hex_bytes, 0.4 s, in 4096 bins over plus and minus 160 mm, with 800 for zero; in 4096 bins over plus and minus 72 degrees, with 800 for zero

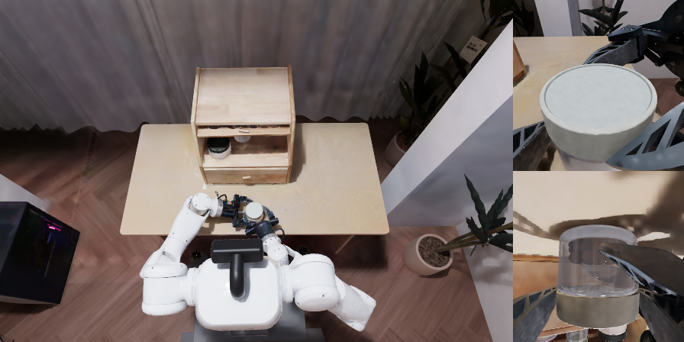R -23 1286 477, -34 34 88, -93 0 -36, 78. L -24 1329 479, 92 39 -2, -2 0 -100, 77. Camera 1350, -1 89 46, 100 1 0

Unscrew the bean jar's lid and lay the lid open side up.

7F97FF7FD63480275D9037F97FD7F4800800800946
